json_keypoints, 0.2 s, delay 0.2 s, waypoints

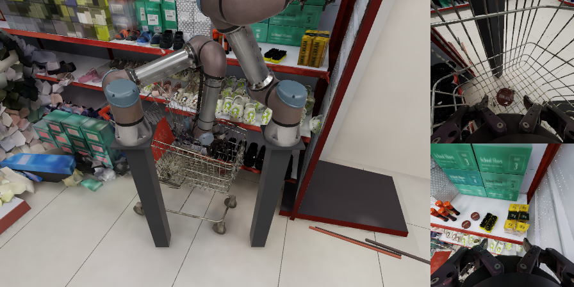R 378 -461 286, 49 -8 -87, -17 -99 0, 87. L 228 -70 -485, -37 -28 -89, -60 80 0, 87. Camera -799 -27 492, 77 0 -64, 0 -100 1
{"right": {"points": [318.6, -451.2, 390.3, 386.7, -408.5, 286.4, 368.3, -514.0, 286.2]}, "left": {"points": [272.4, -36.7, -378.5, 196.2, -27.5, -485.1, 260.2, -113.0, -484.7]}}

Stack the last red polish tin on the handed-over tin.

{"right": {"points": [318.3, -451.4, 390.8, 386.7, -409.0, 286.8, 368.2, -515.0, 287.1]}, "left": {"points": [266.6, -39.9, -413.5, 190.0, -30.7, -519.9, 255.0, -116.0, -520.0]}}
